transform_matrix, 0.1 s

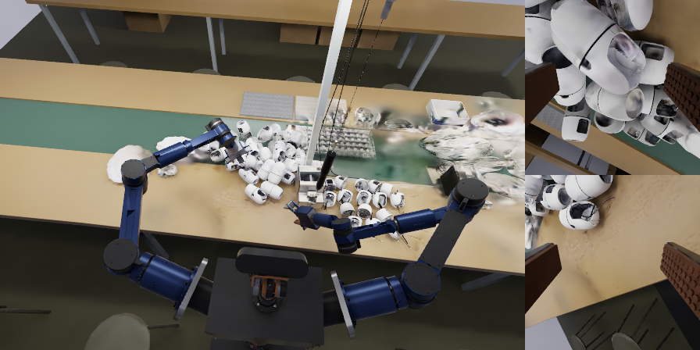R 352 -85 191, 44 44 -78, -49 -61 -62, 75. L 659 178 158, 44 -6 -90, -47 83 -29, 75. Camera -183 19 1285, 55 3 -83, 9 -100 3
right matrix: 0.753 -0.490 0.440 0.352 -0.656 -0.612 0.442 -0.085 0.053 -0.621 -0.782 0.191; gripper: 0.075
left matrix: -0.764 -0.474 0.436 0.659 -0.552 0.831 -0.064 0.178 -0.333 -0.290 -0.898 0.158; gripper: 0.075

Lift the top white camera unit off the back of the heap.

right matrix: 0.749 -0.493 0.443 0.353 -0.661 -0.612 0.435 -0.084 0.057 -0.619 -0.784 0.189
left matrix: -0.728 -0.548 0.412 0.662 -0.630 0.772 -0.086 0.174 -0.271 -0.322 -0.907 0.158
